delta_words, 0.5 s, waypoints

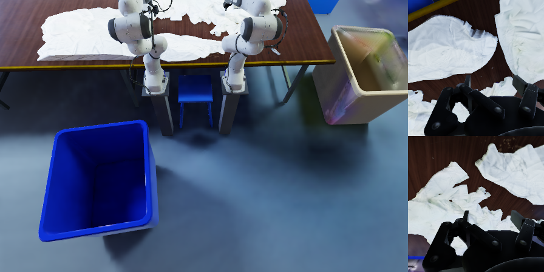R 223 1007 1595, -14 91 39, -96 -2 -29, 89. L -379 1029 1548, -6 96 29, -95 -15 28, 89. Camera 1350, 2 88 47, 100 -2 0

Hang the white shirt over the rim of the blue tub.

R left 178 down 111 away 63 tipnear 9 ccw 31 tipleft 2 L right 84 down 137 away 12 tipnear 13 cw 34 tipleft 13
